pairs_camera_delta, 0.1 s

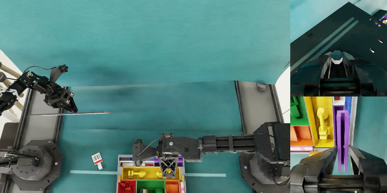R 89 236 894, 10 42 90, 0 -91 42, 18. L -283 51 935, 62 55 56, 71 -8 -70, 17. Camera 1031, -2 -42 -91

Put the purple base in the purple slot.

R: position x=+5 y=+6 z=+8 rotation rx=-0.1 ry=+0.4 rz=+0.2 grip=-13 | L: position x=+0 y=+0 z=+0 grip=-17
